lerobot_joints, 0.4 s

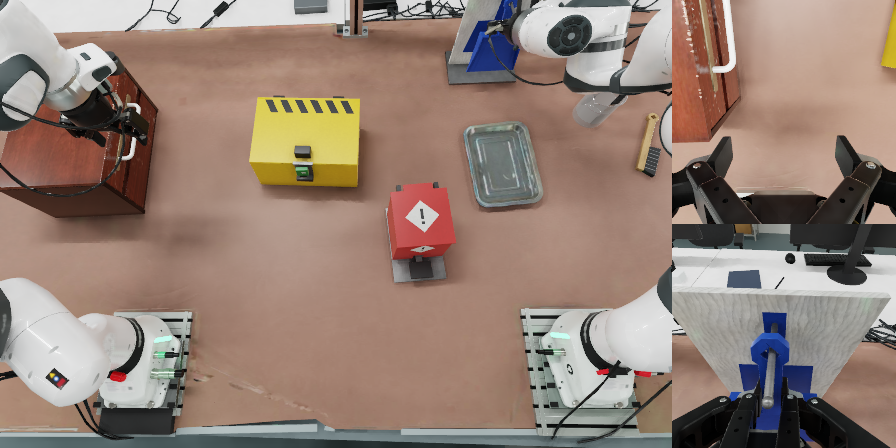R joints 8 30 -4 -101 -92 178 96, 771 -398 206, 75 0 -66, 0 -100 0, 21. L joints -38 -29 30 -142 15 114 -18, 404 484 303, 0 0 -100, -1 -100 0, 88. Camera -39 5 1038, 32 4 -95, -1 -100 -5
{"right_j1.pos": 7.6, "right_j2.pos": 30.1, "right_j3.pos": -3.8, "right_j4.pos": -101.2, "right_j5.pos": -91.8, "right_j6.pos": 178.3, "right_j7.pos": 95.7, "right_grip.pos": 23, "left_j1.pos": -38.1, "left_j2.pos": -28.5, "left_j3.pos": 29.9, "left_j4.pos": -141.9, "left_j5.pos": 14.6, "left_j6.pos": 114.2, "left_j7.pos": -18.5, "left_grip.pos": 100}

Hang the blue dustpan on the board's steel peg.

{"right_j1.pos": 7.4, "right_j2.pos": 31.4, "right_j3.pos": -3.7, "right_j4.pos": -99.7, "right_j5.pos": -90.3, "right_j6.pos": 178.5, "right_j7.pos": 94.3, "right_grip.pos": 57, "left_j1.pos": -38.1, "left_j2.pos": -28.5, "left_j3.pos": 29.9, "left_j4.pos": -141.9, "left_j5.pos": 14.6, "left_j6.pos": 114.2, "left_j7.pos": -18.5, "left_grip.pos": 100}
